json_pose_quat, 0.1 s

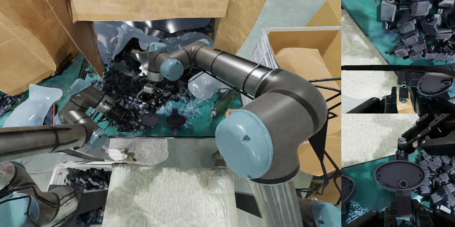R 453 98 38, -47 17 -87, 31 95 2, 29. L 340 148 66, -27 -65 -71, 93 -38 0, 28. Camera 102 -32 742, 42 5 -91, 2 -100 -4
{"right": {"position": [0.453, 0.098, 0.038], "rotation": [0.255, -0.151, -0.954, -0.049], "gripper": 0.029}, "left": {"position": [0.340, 0.148, 0.066], "rotation": [0.213, 0.768, 0.515, -0.317], "gripper": 0.028}}

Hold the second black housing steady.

{"right": {"rotation": [0.255, -0.151, -0.954, -0.048], "gripper": 0.046}, "left": {"position": [0.340, 0.148, 0.067], "rotation": [0.213, 0.768, 0.514, -0.316]}}
